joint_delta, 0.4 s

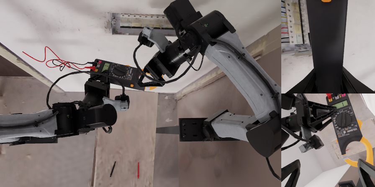R joints 32 83 72 -75 -41 -15, 155 -80 196, -32 58 -75, 64 -45 -62, 94. L joints -82 77 26 3 -49 42, 164 42 91, 80 -34 -49, -50 6 -86, 33. Camera -2 3 918, 14 -8 -99, -1 -100 8

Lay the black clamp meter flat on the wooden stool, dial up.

R500500500500500500501 L587253473342717469467
